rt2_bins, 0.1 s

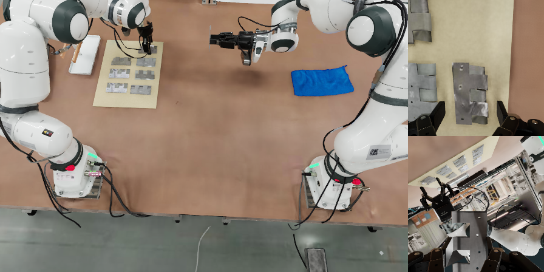R 508 -14 216, -1 100 0, -87 -1 48, 51. L 615 300 22, 0 0 -100, 100 2 0, 76. Camera -285 1 1067, 37 0 -93, 4 -100 2

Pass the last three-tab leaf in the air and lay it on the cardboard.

0 128 135 128 128 128 128 164 128 128 136 126 128 128 38
